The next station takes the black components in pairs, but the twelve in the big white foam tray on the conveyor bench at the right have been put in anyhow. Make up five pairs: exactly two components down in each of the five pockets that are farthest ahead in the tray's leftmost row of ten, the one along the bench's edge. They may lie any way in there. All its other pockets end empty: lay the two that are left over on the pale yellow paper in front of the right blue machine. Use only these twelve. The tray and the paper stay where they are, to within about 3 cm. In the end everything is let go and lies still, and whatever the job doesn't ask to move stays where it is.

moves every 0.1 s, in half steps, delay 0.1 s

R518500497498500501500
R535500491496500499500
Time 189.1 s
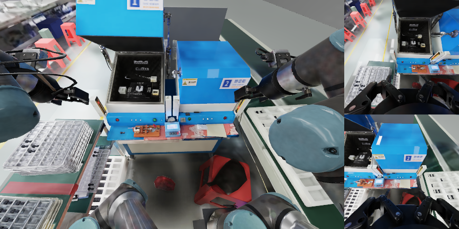C550 R568585337499587550600500503088 L410586330496587548600501506087

R578500482489500499500
R615498473483500499500
R655498466479500500500
R684498459475500499500
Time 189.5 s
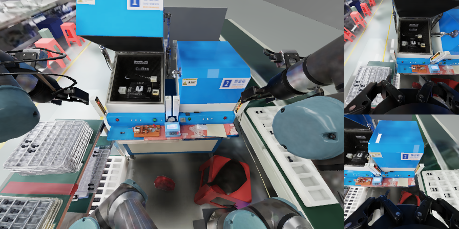C550 R573585336499588548600499503088 L410586330496587548600501506087

R705496452473500500500
R716496449471500500500
R722496447471500500500
R724498447469500501500
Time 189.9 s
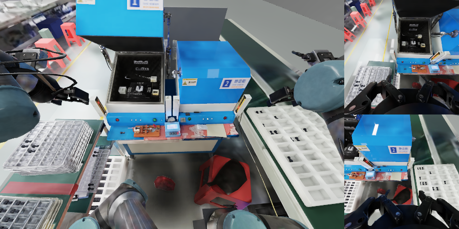C550 R599585330500593536600499503088 L410586330496587548600501506087

R725498444469500501500
R725498444469500501500
R727498443469500501500
R727498443469500501500
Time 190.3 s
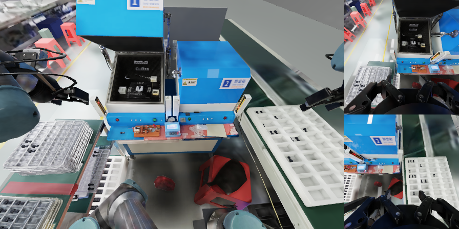C550 R625585324500597524600500504088 L410586330496587548600501506087

R725498444468498499500
R725500444470498499500
R706500450473498500500
R687500454475500499500
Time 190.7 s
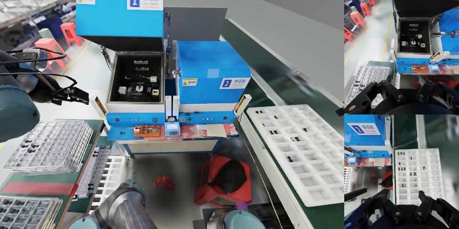C550 R652584318500599511600500504088 L410586330496587548600501506087

R648500463479500500500
R615500471484500501500
R575500479489500499500
R547500488494500500500
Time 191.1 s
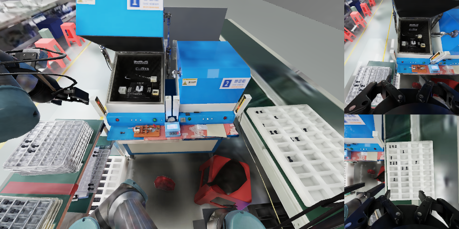C550 R671584314500600502600500504088 L410586330496587548600501506087

R525500492
R513500496
R508500498
R504500499
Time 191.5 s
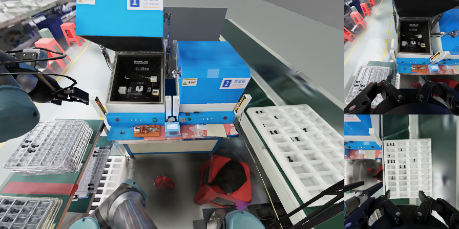C550 R675584312500600500600500504088 L410586330496587548600501506087

hold
hold
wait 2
R493516498500500500460
R487534498500500500460
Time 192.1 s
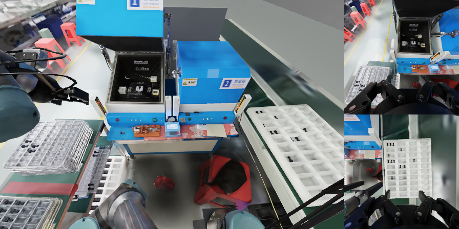C550 R676584312500600500600500504088 L410586330496587548600501506087

R470574497500498500460
R455606495
R438644494500496500460
R427672493500494500470
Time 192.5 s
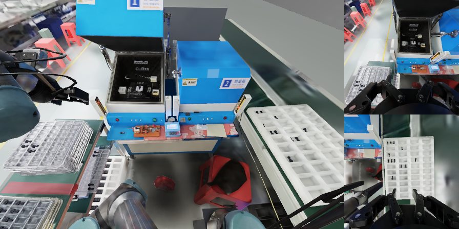C550 R673592312500600500600500505051 L410586330496587548600501506087

R420692491500494500478
R415702490502494499478
R413706489502494499493
R412706487502494499500
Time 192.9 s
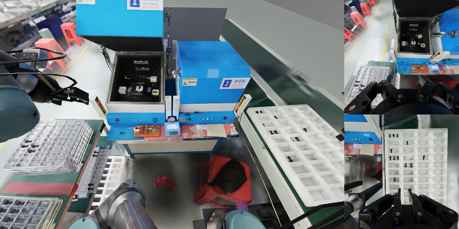C550 R664614311500600500600500507025 L410586330496587548600501506087

R417688490
R424672490500494500500
R439636491
R452606494
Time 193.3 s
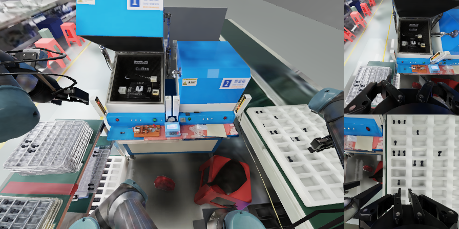C550 R655637310500600500600500509025 L410586330496587548600501506087

R467568495
R480540498
R489520499
R494508500
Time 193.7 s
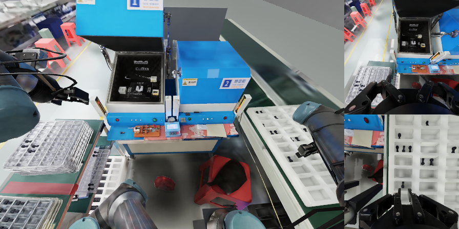C550 R651647309500600500599501510025 L410586330496587548600501506087

R496504501
hold
hold
hold
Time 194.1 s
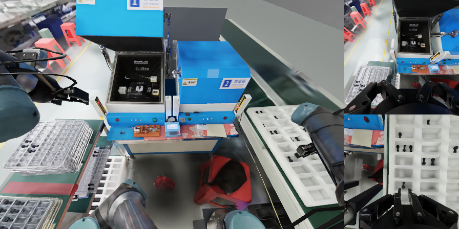C550 R650648309500600500599500510025 L410586330496587548600501506087

hold
R498516501
R499534502
R499556502
R499574502
R500574500
R500568500
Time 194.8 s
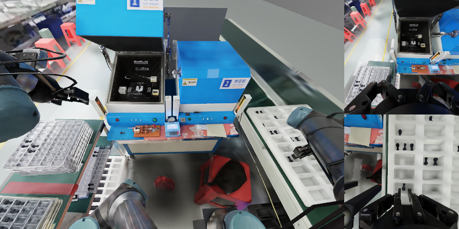C550 R650652310500600500599500510025 L410586330496587548600501506087

R500554500
R500542500
R500530500
R500522500
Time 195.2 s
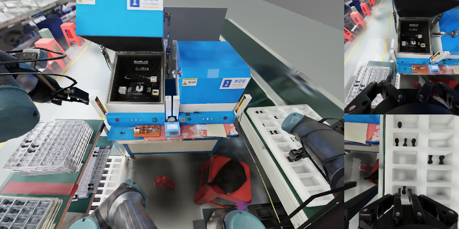C550 R650660310500600500599500510025 L410586330496587548600501506087

R500514500500500500475
R500508500500500500475
R500506500500500500475
R500504500
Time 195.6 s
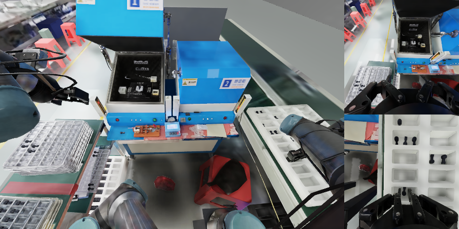C550 R650662310500600500599500510019 L410586330496587548600501506087

R499504498500500500488
R499504498500500500488
R499504498500500500488
hold
hold
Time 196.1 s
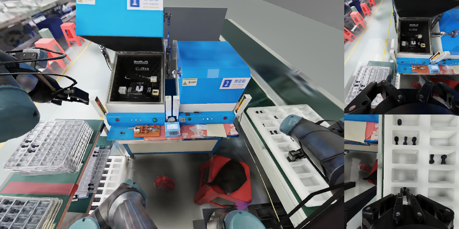C550 R650662310500600501599500510013 L410586330496587548600501506087

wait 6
R499486498
R499468498
R499440498
R501414502
R501416518
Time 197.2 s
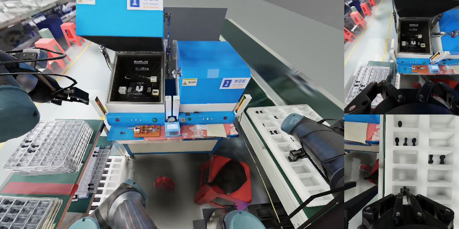C550 R650659309500600500599500510013 L410586330496587548600501506087

R500422535
R502444577
R503462612
R503478633
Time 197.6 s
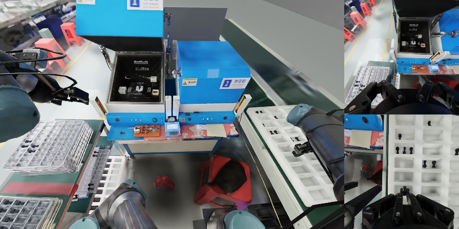C550 R650650314500600500599500510013 L410586330496587548600501506087

R503490641
R502496623
R502500602
R500502569
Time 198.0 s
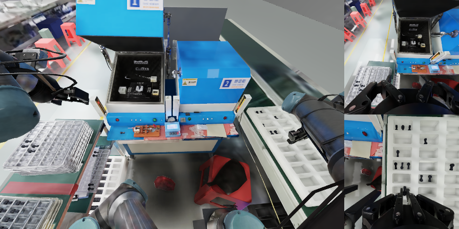C550 R650648329500600501599500510013 L410586330496587548600501506087

R500502542
R501502523
R501502510
R502502506
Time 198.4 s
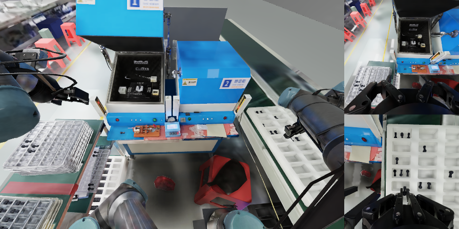C550 R650648336500600501599500510013 L410586330496587548600501506087

hold
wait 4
R499514498
R502530499
R502552499
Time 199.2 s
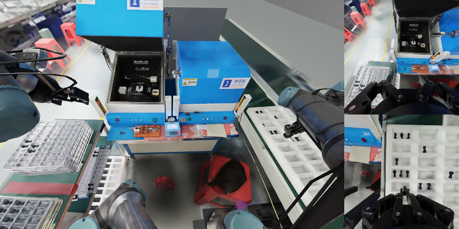C550 R650648336500600500599500510013 L410586330496587548600501506087

R502572499
R499572498
R499568498
R499554498
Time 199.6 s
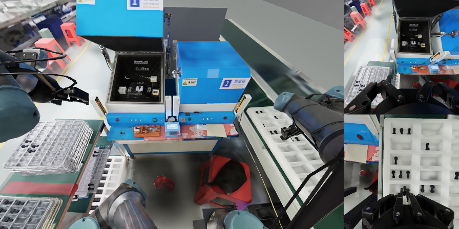C550 R650655337500600500599500510013 L410586330496587548600501506087

R499544498
R499530498498500501514
R499518498498500501506
R499510498500500500506
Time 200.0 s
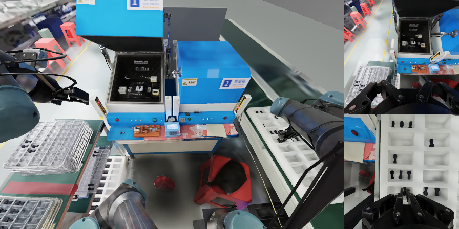C550 R650661337500600500599500510013 L410586330496587548600501506087

R499506498500500500506
hold
hold
hold
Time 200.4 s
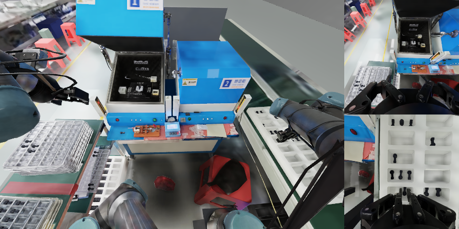C550 R650662336500600500599500510019 L410586330496587548600501506087

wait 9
R500484500
R500470500
R500444500
R502420501
R513418502500500506500
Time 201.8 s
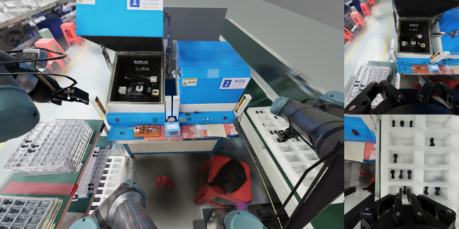C550 R650659336500600500599500510019 L410586330496587548600501506087

R524422503500500513500
R554440507498500521500
R584458508497500530500
R602476511496500535500
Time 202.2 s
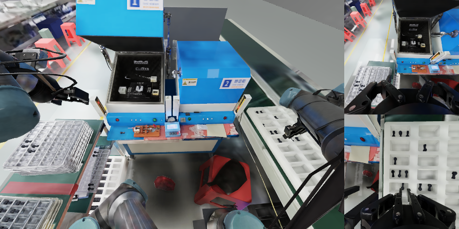C550 R653650337495600499599505511019 L410586330496587548600501506087

R612488512496500535500
R599494510497500530500
R584498508497500526500
R556500504499500517500
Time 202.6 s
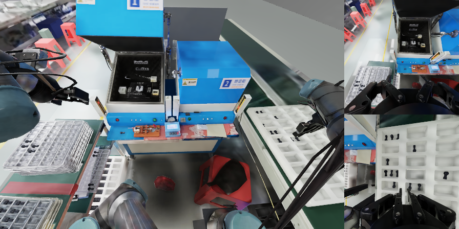C550 R665648338482598498598519510019 L410586330496587548600501506087

R534500502499500511500
R519500501
R509500502
R504500501
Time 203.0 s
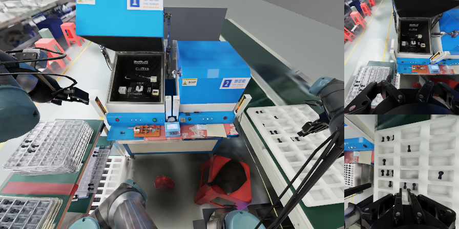C550 R670648338476597497597524510019 L410586330496587548600501506087

hold
hold
hold
hold
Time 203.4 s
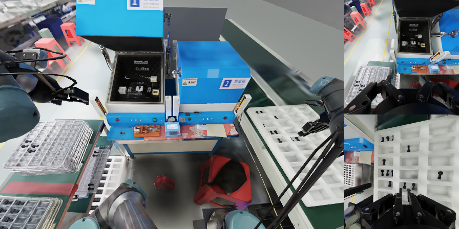C550 R671648338476597497596525510019 L410586330496587548600501506087

hold
R496514499
R493528498
R487552498
R483570499
R483572499
R485568500
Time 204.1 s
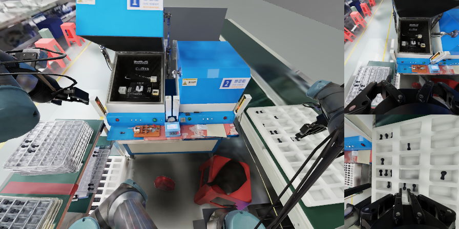C550 R670651338476597497596524510019 L410586330496587548600501506087

R490556501
R492544500
R496530501502500491500
R501520502503500482500
